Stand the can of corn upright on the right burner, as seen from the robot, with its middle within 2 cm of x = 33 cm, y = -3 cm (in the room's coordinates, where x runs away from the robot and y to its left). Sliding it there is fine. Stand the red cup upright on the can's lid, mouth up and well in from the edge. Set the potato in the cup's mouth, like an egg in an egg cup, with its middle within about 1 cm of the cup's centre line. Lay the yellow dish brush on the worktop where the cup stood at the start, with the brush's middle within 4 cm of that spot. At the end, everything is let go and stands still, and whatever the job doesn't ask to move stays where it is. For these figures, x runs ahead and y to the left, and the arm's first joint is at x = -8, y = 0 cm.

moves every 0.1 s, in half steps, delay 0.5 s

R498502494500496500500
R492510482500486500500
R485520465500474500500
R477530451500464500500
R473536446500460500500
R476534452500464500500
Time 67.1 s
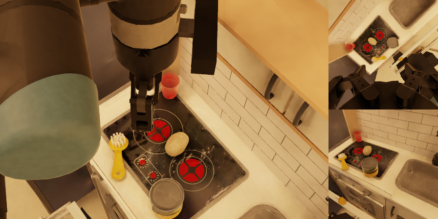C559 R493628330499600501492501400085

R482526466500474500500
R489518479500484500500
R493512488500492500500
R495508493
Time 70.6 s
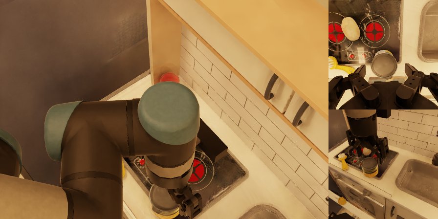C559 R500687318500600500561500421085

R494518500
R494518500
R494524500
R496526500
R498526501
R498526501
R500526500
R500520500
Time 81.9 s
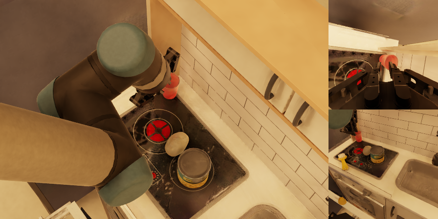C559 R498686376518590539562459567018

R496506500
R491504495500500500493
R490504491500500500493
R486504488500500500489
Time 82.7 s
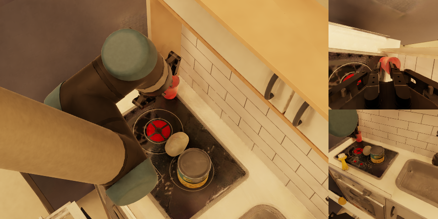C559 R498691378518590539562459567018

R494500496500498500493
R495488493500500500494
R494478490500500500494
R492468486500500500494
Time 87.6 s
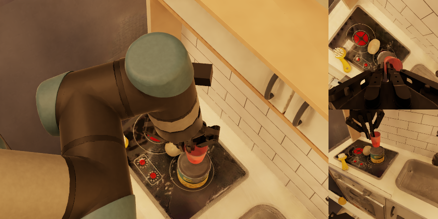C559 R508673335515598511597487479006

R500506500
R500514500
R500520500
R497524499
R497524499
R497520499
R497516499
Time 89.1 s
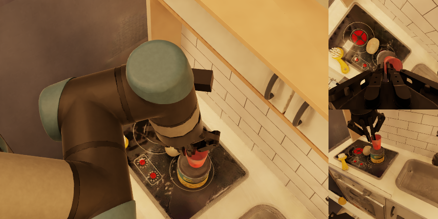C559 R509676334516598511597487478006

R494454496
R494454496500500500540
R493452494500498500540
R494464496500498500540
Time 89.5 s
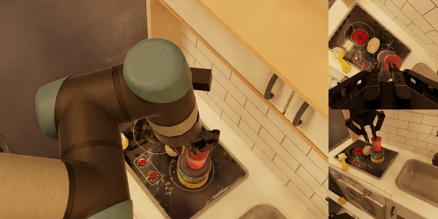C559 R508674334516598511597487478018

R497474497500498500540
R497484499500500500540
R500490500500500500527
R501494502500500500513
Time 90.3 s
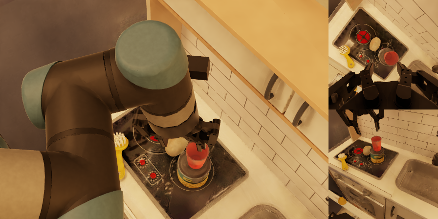C559 R506666333516598510597487478056

hold
hold
R490506506498500501500
R462522522490502502500
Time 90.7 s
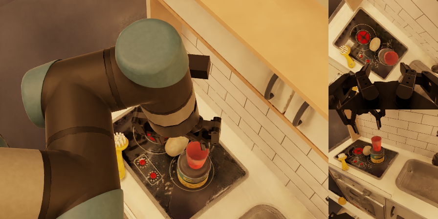C559 R506665333516598510597487478066

R428538541481506501500
R397554554471508499500
R384558555467510494500
R395550546471508493500
R423536530480506493500
R453522517487504495500
R473514509495502498500
R486508504
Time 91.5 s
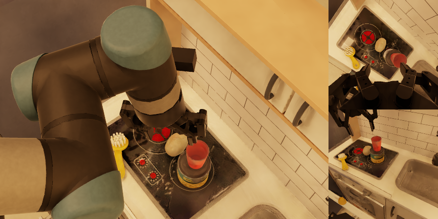C559 R499669337515599504596486477066

R494506500
R495506498
R497504497
R497504499
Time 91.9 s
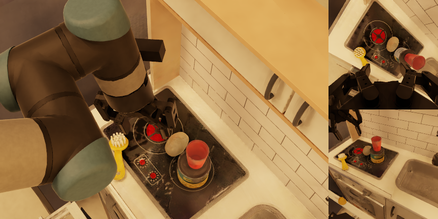C559 R490673342518598494595481476066

hold
hold
hold
R510506504497500499500
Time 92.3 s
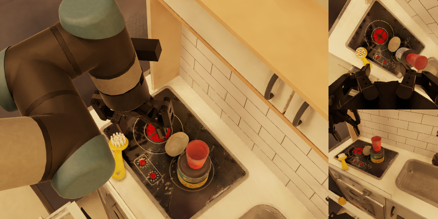C559 R488674342518598493595481476066

R534522514493502499500
R562548530488504498500
R587574542483504496500
R594592550481506497500
R584586545483504496500
R559564534488504496500
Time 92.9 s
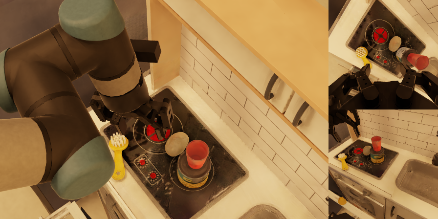C559 R488675342518598493595481476066

R537540521492502497500
R521522513
R511508506
R508502503
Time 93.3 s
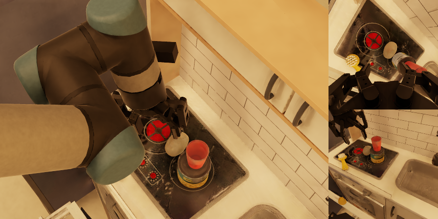C559 R497682346519597487595479476066

R505500502
R503498503
R503498503
hold
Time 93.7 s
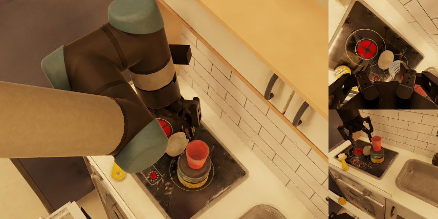C559 R502689349519597482594477476066

hold
hold
hold
hold
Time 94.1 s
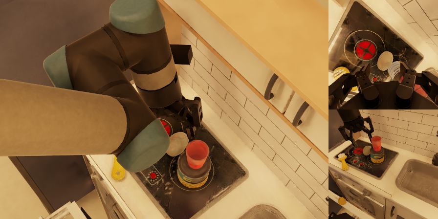C559 R503689349520596482594476476066

R501510497
R502520495
R504530494
R505538491
R507542491
R507544491
R507542491
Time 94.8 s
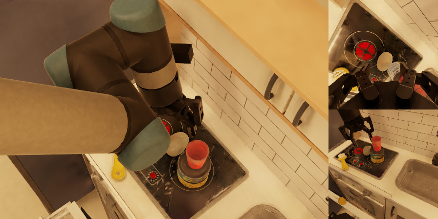C559 R503689350520596482594476476066

R505538491
R503530492
R501524493
R500516494501500502460
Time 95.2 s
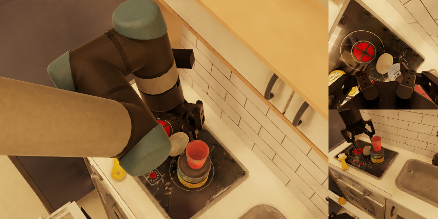C559 R504693349520596482594476476066

R498510496501500502460
R498506496501500502460
R497504497
R497504497500500500460
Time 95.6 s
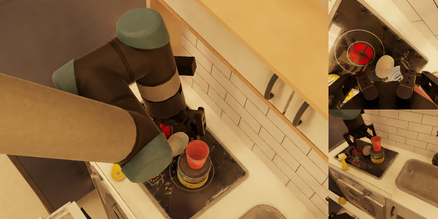C559 R505697348520596482594476476066

R497502499500500500460
R497490499500500500460
R497480499500500500460
R496472500500500500460
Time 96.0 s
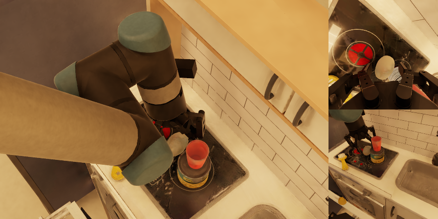C559 R505698348520596482594476476052

R494464502
R496462506
R495460509
R493460514
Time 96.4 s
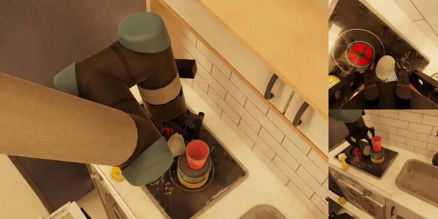C559 R505698348520596482594476476040

R492460516
R493468514
R496476510
R499484507
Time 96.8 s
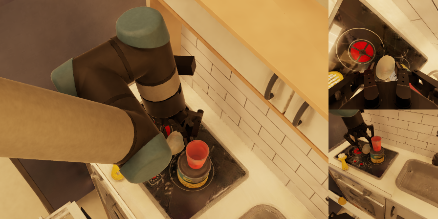C559 R504695348519596482594477476040

R500490504
R502492504
R501494502
R503496501
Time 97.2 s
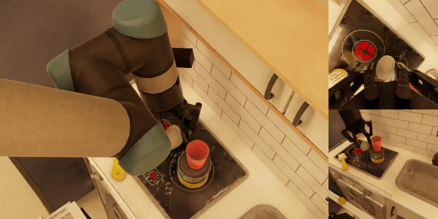C559 R503691349519597482594477476040

hold
hold
hold
hold
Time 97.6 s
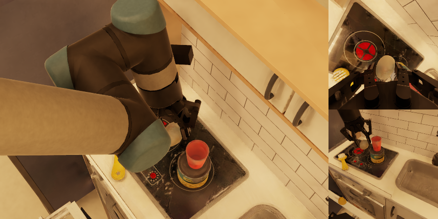C559 R503689350520596482594476476040

R500502500501498502490
R499498498499494503490
R499494498499486503490
R500490496498478505490
R500484496497468508490
R501478491497458508490
R501474491496450510490
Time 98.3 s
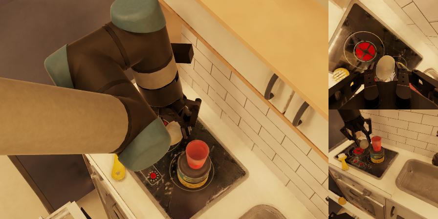C559 R503689350520596483594476476040

R500468489496442510490
R499466487496434510490
R496464486494428511490
R496462486494424511490
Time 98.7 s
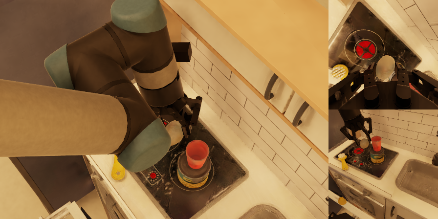C559 R503688350520597483596478484040

R496462484494420511490
R496460484494418511490
R494460485493418509490
R493460483495418509490
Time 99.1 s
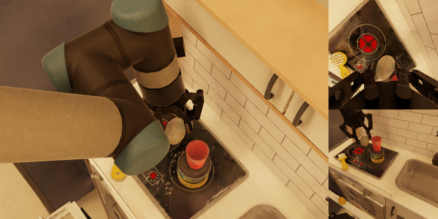C559 R504684349519597486598481507040

R491462484494420507490
R491464484494422507490
R492466486495424504490
R492470486495430504490
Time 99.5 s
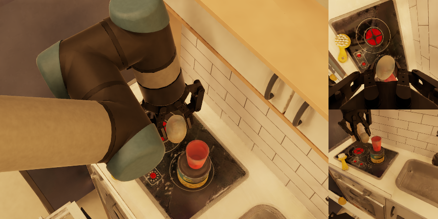C559 R504679347519598490591486539040

R491472489494436502490
R491476489496442502490
R492480490496452502490
R492486492496460502490
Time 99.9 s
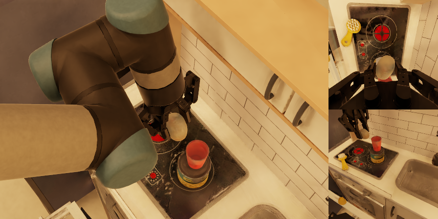C559 R503674345519598494573490567040

R493490494498472501490
R494496496498482501490
R495500498498490501490
R495502498
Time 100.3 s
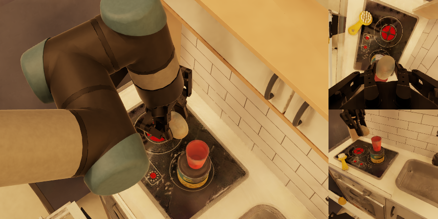C559 R503670344520598497552492585040

R497502497
R497504497
R497504499
R497502499
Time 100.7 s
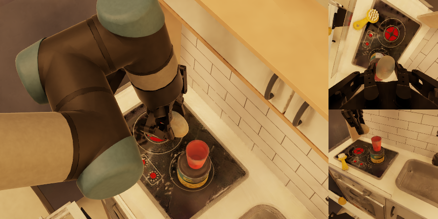C559 R502668343520598499540493591040

hold
hold
R502500499501498502490
R507500495499490503490
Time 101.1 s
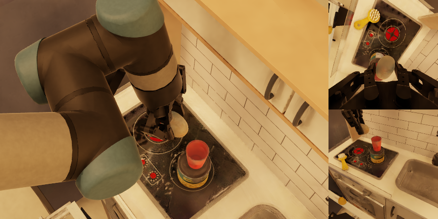C559 R502668343520598499539493592040

R514500492497480503490
R521498487495466504490
R529496481495454504490
R536496477494444507490
R541494472494436507490
R544494471494432507490
R543494469494432507490
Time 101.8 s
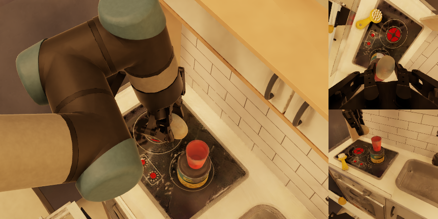C559 R502669342518598499535494593040

R542494470496434506490
R539494473498440505490
R533496475497448503490
R527496482499460503490
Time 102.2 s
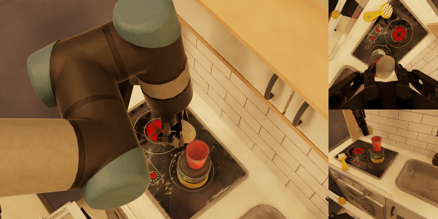C559 R506668340516599500515498599040

R519496488498474501490
R513496495500486500490
R508498499500492500490
R506498500
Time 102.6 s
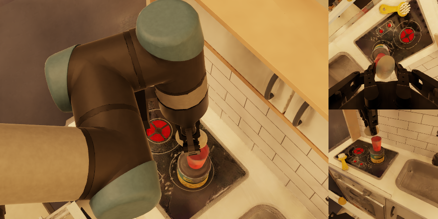C559 R510668336513599502487500599040

R504498500
R504498500
R503498501
hold
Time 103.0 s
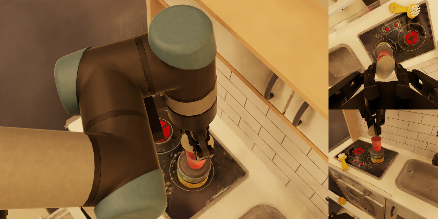C559 R512668334512599503474500597040

hold
hold
hold
R500512500
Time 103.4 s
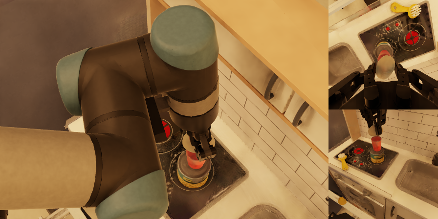C559 R513668334512599503473500596040

R500522500
R499524498
R499526498
R497526499
R497522499
R497518499
R497514499
R497510499
